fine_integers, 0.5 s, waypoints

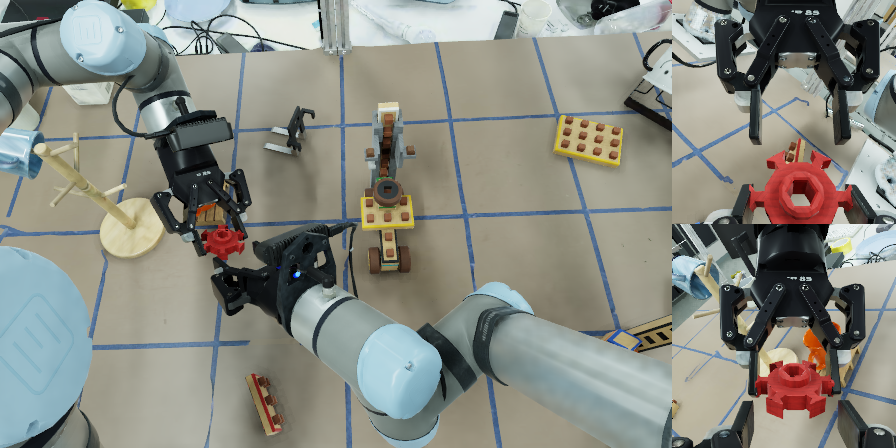R 392 142 239, 58 67 -46, 52 -74 -43, 60. L 422 174 218, -83 -32 -45, -52 74 43, 64. Camera 177 -20 802, 42 4 -91, -2 -100 -5
39202,14202,23875,-21989,-3990,-10646,5982,42191,17409,21782,8631,-18515,-788,6380

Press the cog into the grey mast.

40273,15466,22928,-22005,-3997,-10613,5940,42197,17429,21797,8627,-18523,-806,2367
